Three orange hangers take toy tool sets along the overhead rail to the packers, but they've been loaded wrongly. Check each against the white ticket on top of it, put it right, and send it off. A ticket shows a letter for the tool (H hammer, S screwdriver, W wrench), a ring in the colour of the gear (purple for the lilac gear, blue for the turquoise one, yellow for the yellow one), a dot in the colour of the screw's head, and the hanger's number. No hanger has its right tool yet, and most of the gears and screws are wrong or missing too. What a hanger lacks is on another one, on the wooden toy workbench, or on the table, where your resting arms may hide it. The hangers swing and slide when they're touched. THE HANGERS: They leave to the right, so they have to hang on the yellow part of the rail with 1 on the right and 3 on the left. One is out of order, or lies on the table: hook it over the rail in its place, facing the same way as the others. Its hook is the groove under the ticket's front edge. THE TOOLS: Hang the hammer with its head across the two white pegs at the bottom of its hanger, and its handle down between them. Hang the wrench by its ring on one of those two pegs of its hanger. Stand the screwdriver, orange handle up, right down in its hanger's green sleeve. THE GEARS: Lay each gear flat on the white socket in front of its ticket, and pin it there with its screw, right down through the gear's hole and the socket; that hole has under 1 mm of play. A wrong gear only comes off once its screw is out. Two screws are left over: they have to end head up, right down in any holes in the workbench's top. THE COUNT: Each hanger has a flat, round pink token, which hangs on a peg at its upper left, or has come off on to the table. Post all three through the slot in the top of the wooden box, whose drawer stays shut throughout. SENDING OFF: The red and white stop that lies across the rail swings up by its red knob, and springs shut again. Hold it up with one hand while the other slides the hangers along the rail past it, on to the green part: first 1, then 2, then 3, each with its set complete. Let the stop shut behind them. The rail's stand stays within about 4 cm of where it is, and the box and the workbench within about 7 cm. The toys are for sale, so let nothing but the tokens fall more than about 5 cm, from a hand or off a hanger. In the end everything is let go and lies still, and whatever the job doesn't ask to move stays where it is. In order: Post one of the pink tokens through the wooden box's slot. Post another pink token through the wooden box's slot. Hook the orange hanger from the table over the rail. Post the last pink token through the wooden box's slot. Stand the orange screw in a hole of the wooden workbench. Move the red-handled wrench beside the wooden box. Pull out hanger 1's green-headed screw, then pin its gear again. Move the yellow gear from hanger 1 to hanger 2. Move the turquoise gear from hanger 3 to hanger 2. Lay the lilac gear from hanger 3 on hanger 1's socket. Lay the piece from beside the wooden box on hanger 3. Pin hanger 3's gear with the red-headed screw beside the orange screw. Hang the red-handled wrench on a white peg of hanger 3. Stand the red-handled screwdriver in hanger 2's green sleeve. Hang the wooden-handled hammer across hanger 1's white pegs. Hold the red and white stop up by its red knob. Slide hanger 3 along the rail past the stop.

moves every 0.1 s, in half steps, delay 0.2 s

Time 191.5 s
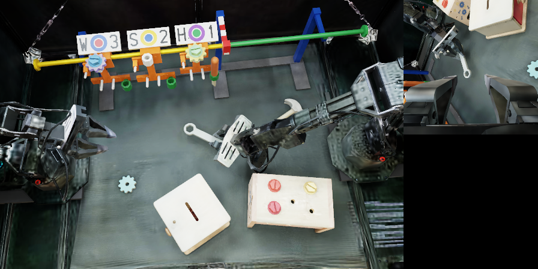C569 R504741341451583529549498587020 L443691321579561498555431546038

R483488491502496506490
R485486491
R487488491
R487486489
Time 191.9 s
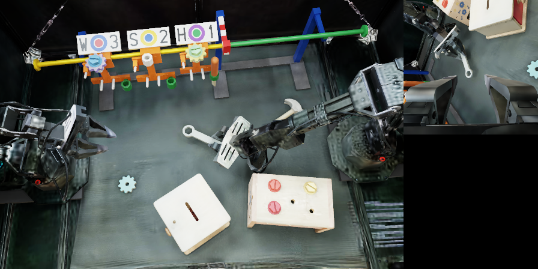C569 R504742340450582528548499588020 L443691321579561498555431546038

R487488491
R487486491
R487486491
R487488491
R487488491
R487486491
R487486491
R487486491
R489488491
R492492495
R496496498
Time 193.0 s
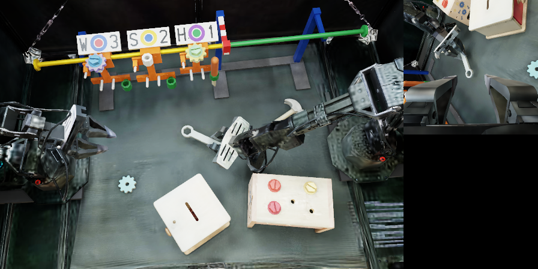C569 R503741339449582528547499588020 L443691321579561498555431546038

R498496500
R496494500
R496494500
R498496500
hold
R498496498
R498496498
R498496500
R498496500
R498510498
R498522500
R498530498
R500532498
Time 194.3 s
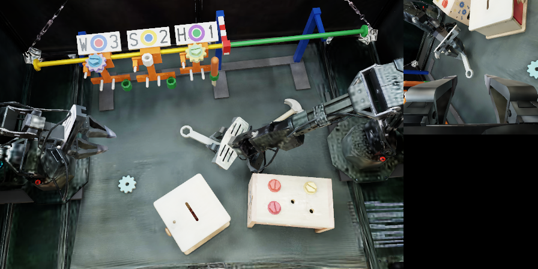C569 R502742339448581528547500588020 L443691321579561498555431546038

R504530496
R506520498
R508520499
R508524499
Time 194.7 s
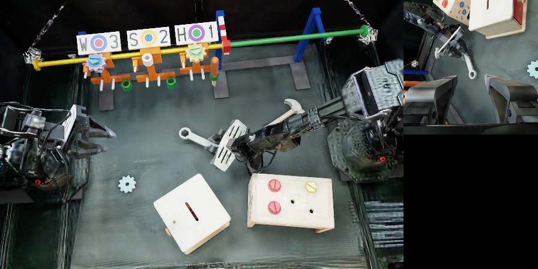C569 R501745339448580528547500588020 L443691321579561498555431546038

R508526499
R512528499
R510520499
R510516499
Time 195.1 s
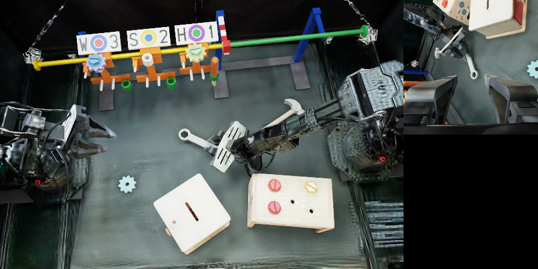C569 R500748339447580528547500588020 L443691321579561498555431546038

R510512501
R512510499
R510508499
R510510499
